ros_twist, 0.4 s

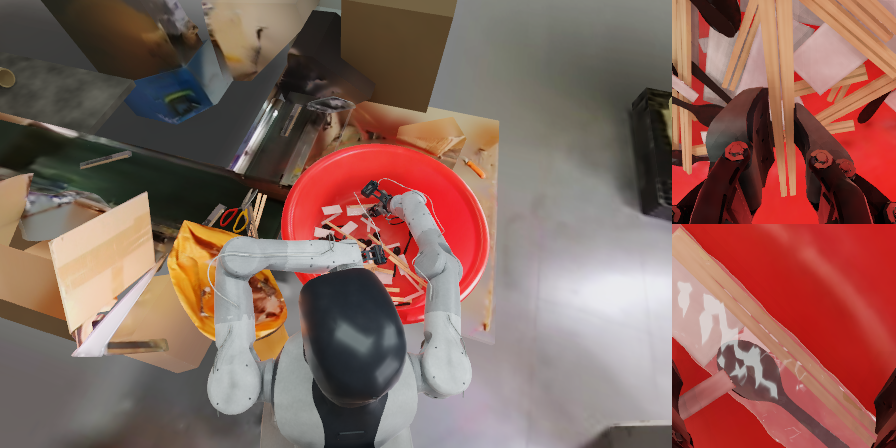R 695 -174 7, 51 47 -72, 72 -69 6, 122. L 380 -67 75, 24 -12 -96, -96 -20 -21, 12. Camera -103 20 1257, 50 -3 -87, -6 -100 0

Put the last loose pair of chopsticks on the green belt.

right_twist: {linear: {x: -0.001, y: -0.001, z: 0.000}, angular: {x: 0.00, y: 0.00, z: 0.00}}
right_gripper: {position: 0.122}
left_twist: {linear: {x: 0.023, y: 0.026, z: 0.069}, angular: {x: 0.00, y: 0.00, z: 0.00}}
left_gripper: {position: 0.000}
